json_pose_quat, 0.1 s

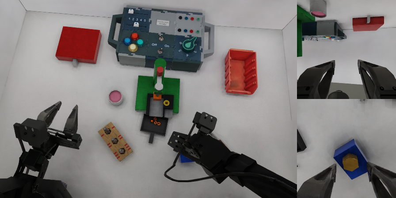R 204 -119 53, 0 -1 -100, -38 -93 1, 47. L 288 253 184, 94 -15 -31, 16 99 0, 45. Camera 154 16 774, 29 1 -96, 9 -100 1
{"right": {"position": [0.204, -0.119, 0.053], "rotation": [0.003, 0.982, -0.191, -0.001], "gripper": 0.047}, "left": {"position": [0.288, 0.253, 0.184], "rotation": [0.585, 0.064, 0.807, -0.044], "gripper": 0.045}}

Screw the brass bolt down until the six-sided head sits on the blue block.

{"right": {"position": [0.207, -0.119, 0.053], "rotation": [-0.002, 0.992, -0.124, -0.001], "gripper": 0.048}, "left": {"rotation": [0.585, 0.063, 0.807, -0.045], "gripper": 0.046}}
